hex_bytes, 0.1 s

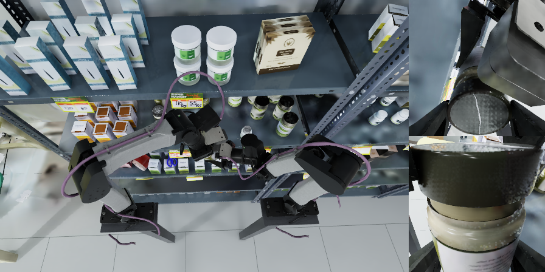R 21 804 359, -91 33 24, 17 -23 96, 57. L -4 733 347, 25 95 17, 35 8 -93, 54. Camera 905, 0 88 48, 100 0 0

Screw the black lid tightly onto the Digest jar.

8778318017BC87E7B28627B57D48408027FD81C8D3
